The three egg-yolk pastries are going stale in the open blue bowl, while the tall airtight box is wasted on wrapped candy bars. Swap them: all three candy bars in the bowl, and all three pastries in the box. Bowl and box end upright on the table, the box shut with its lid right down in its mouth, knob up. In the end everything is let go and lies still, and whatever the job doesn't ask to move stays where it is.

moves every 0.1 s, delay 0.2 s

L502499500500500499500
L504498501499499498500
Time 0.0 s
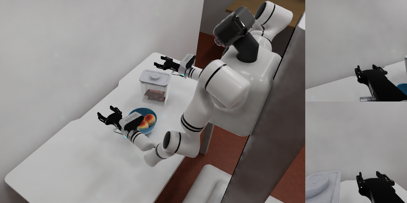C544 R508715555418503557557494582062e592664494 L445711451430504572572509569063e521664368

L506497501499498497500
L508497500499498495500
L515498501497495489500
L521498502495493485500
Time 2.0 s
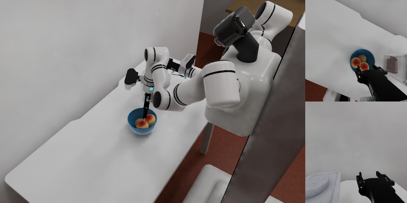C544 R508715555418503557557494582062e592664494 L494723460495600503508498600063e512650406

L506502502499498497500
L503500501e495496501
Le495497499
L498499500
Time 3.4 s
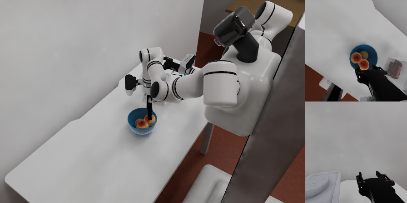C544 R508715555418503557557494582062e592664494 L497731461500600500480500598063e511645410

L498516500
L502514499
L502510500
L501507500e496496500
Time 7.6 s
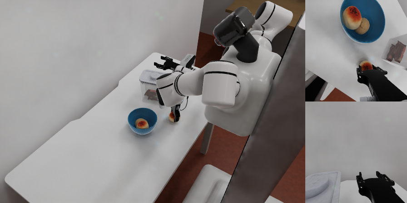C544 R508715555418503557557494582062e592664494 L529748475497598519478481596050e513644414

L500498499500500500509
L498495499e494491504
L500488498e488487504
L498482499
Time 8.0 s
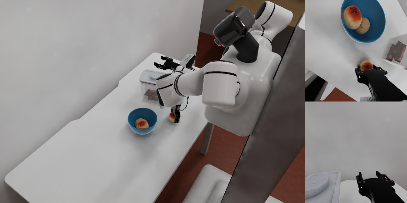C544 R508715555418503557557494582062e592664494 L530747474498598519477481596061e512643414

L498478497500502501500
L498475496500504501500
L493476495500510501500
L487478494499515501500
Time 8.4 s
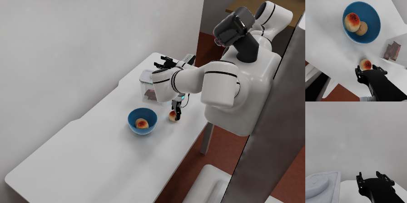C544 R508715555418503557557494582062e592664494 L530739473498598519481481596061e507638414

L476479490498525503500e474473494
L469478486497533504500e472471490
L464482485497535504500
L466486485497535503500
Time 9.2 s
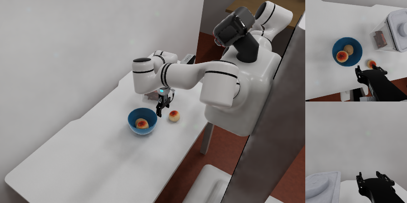C544 R508715555418503557557494582062e592664494 L511726463504599510569490572061e492623407

L464497480496535504500
L463498480496535504500e493501488
L464502480496528504500e494505488
L468504481497522503500
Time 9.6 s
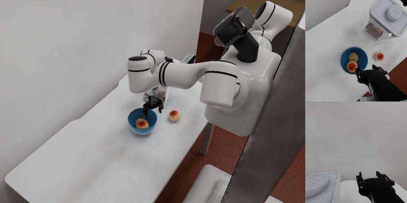C544 R508715555418503557557494582062e592664494 L497724456502600503597497524061e489621404

L477504486498513501500
L486503491499505501500
L494502496
L497501498
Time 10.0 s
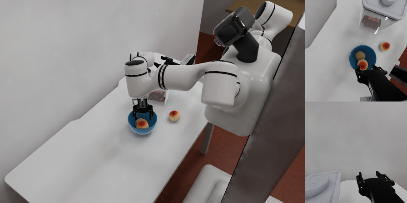C544 R508715555418503557557494582062e592664494 L488726451500600500600500502061e488622401

L499501498
hold
L499501498
hold
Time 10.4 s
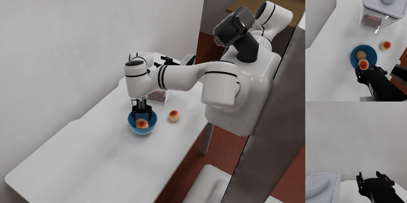C544 R508715555418503557557494582062e592664494 L488726451500600500600500501061e488622401

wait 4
L500506501
L500513501
L502521501
L503525501
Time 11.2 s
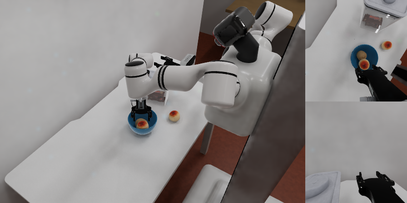C544 R508715555418503557557494582062e592664494 L487728451499600500600501501061e489623401

L503522500
L503518500
L502513500
L502509500
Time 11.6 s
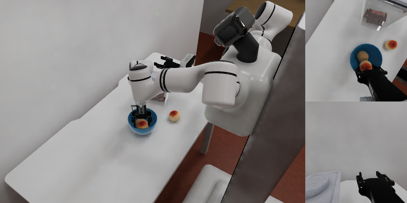C544 R508715555418503557557494582062e592664494 L487736451500600500600500501061e491628403

L501504500
L501502500
hold
hold
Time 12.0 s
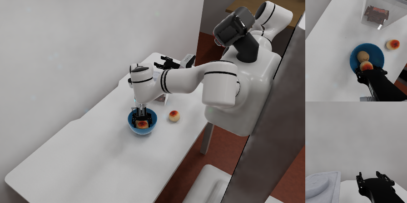C544 R508715555418503557557494582062e592664494 L488738451500600500600500502061e492630404

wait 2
L501500500500501500494
L501500500500501500494
L501500500500500500488
L500500500500500500488
L500498501500500500488
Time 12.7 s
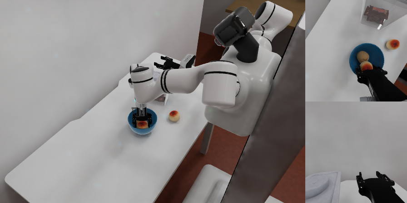C544 R508715555418503557557494582062e592664494 L488739451500600500600500501054e493630404

L500496501500500500488
L500489502500500500494
L500483503500500500494
L500479505500500500494
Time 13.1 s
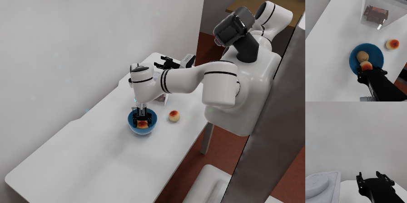C544 R508715555418503557557494582062e592664494 L488737451500600500600500501049e492629404

L500478505501501500504
L505476513502502501500
L510475520503502501500
L520474534506504502500
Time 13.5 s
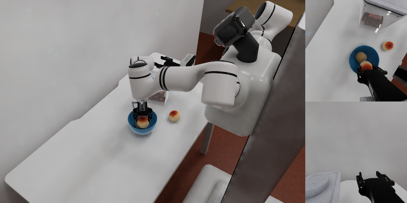C544 R508715555418503557557494582062e592664494 L489729453500600501600500500050e491624405

L526475542507505503500
L529483545508507503500e514500520
L529492543508507503500e518507520
L524505530505505502500
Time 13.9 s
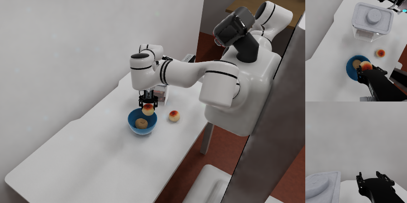C544 R508715555418503557557494582062e592664494 L498720470496599511600505494050e493621410

L519511524504504501500
L512522518504503502500
L511531516505504502500
L509539509504503502500
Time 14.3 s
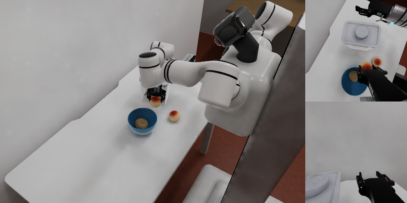C544 R508715555418503557557494582062e592664494 L505724480494598518599508488050e499625415

L507543505504503501500
L505538501502502500500
L503531499
L502522500
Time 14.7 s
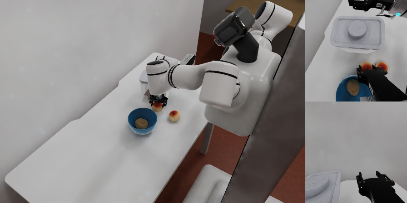C544 R508715555418503557557494582062e592664494 L507740483493597523598511484050e505634416

L502517499
L502511500
L501507500
L501503501
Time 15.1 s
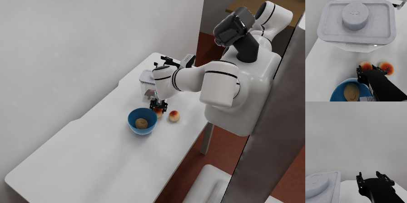C544 R508715555418503557557494582062e592664494 L507747483493597523598511484050e510638417

hold
hold
hold
hold
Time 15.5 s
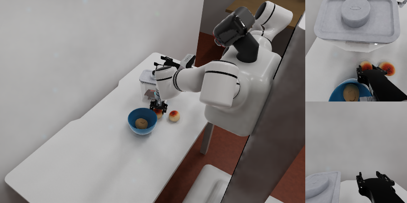C544 R508715555418503557557494582062e592664494 L507748483493597523598511485050e512639417

L501500500501500500514
L501500500501500500514
L501498499500500500510
L499495499
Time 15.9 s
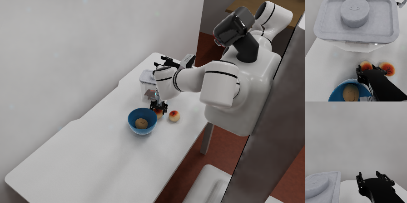C544 R508715555418503557557494582062e592664494 L508748483493597524598511485060e511639417

L500489498
L500484496
L499478495
L498474495500499500500
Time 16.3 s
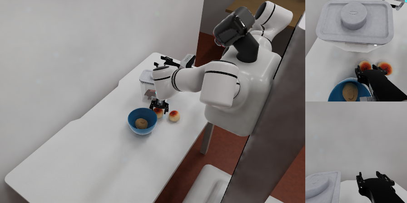C544 R508715555418503557557494582062e592664494 L508744482493597524598511485062e508636416

L495460495498489499500e480471501
L493447495497480498500e482464505
L489456494497483499500
L487471491497486499500
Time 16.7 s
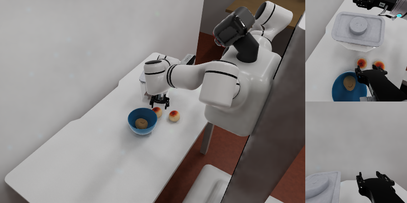C544 R508715555418503557557494582062e592664494 L508729480492598520600508501062e501629415

L485486486497487498500
L484493486498488498500
L474507475497480497500
L466517467495473496500
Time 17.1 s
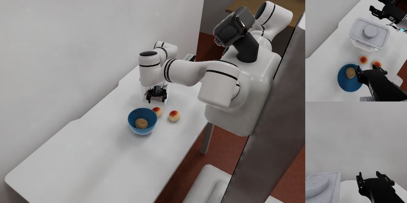C544 R508715555418503557557494582062e592664494 L503722476492599514598505519062e497623414

L465521466495476497500
L470519471496481498500
L480513480498488499500
L485508487499493500500e497509490
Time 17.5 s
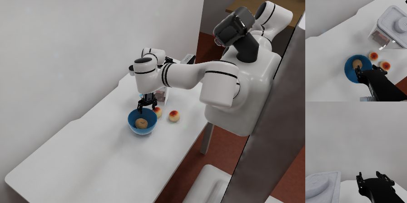C544 R508715555418503557557494582062e592664494 L491728464494600506587502549062e494626409

L493503494e499507493
L498502496
L501501499
hold
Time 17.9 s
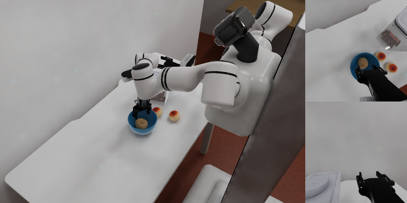C544 R508715555418503557557494582062e592664494 L487730460494600505584503554062e493628406

hold
hold
hold
hold
L500506500
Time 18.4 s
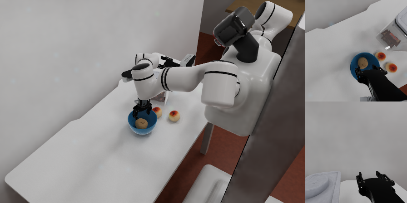C544 R508715555418503557557494582062e592664494 L487730461494600505584503554062e494629406

L499512500
L499521500
L499527501
L500528500
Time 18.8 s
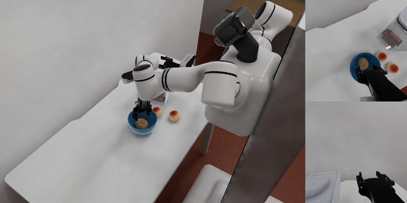C544 R508715555418503557557494582062e592664494 L487735461493600505584503554062e496631407

L501527500
L501521500
L501516501
L500510502
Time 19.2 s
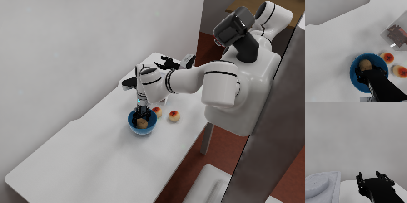C544 R508715555418503557557494582062e592664494 L486745461493600505584503554062e501636410

L501507501
L501503501
hold
hold
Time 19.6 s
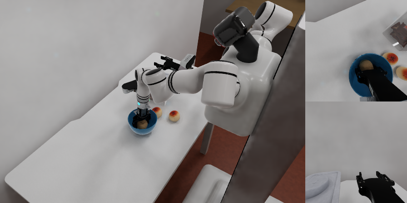C544 R508715555418503557557494582062e592664494 L486748461493600504584503554062e504638412

hold
L500500501500500499494
L500500501500500499494
L500500500500499500488
L501500500500500500488
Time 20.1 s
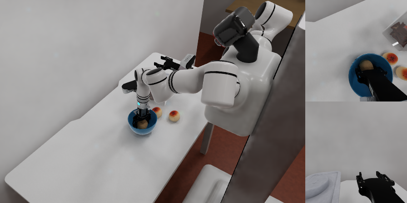C544 R508715555418503557557494582062e592664494 L486748461494600505584503554058e505638412

L500498500500501500488
L499495499500500500488
L499489499500500500494
L498483499500500500494
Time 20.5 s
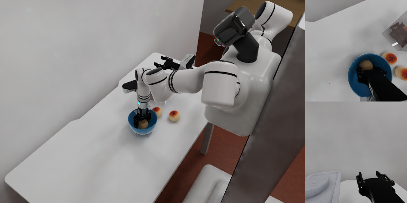C544 R508715555418503557557494582062e592664494 L487747462494600505584502554051e503637412

L497473499500500501494
L498466498500500501504
L503467498
L507470498499500500500
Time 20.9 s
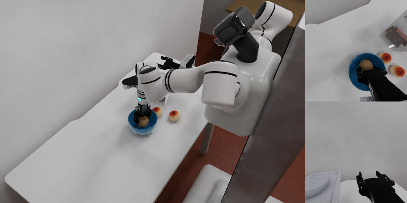C544 R508715555418503557557494582062e592664494 L488738461494600505584502555051e498633409

L526468497499499499500
L541464497499498498500
L547474496499500498500
L544484496499499498500
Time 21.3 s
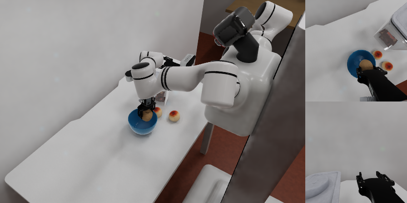C544 R508715555418503557557494582062e592664494 L498725460496600503582501557051e493627407

L535497496
L527506498499500499500
L521519498
L519527498499499499500
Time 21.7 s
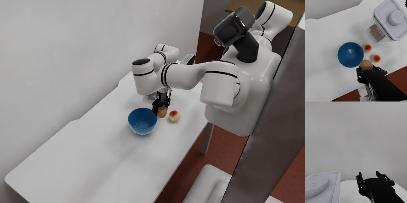C544 R508715555418503557557494582062e592664494 L512722458498600502580500559051e494627409

L514537498498498498500
L510544499499498498500
L506540499
L505532499
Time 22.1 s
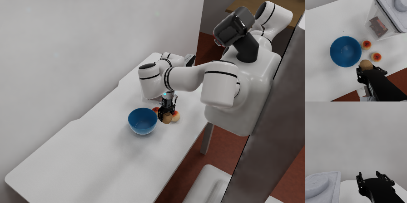C544 R508715555418503557557494582062e592664494 L517736458499600501580500561051e499633411

L502523500
L502518499
L501512500
L501508500
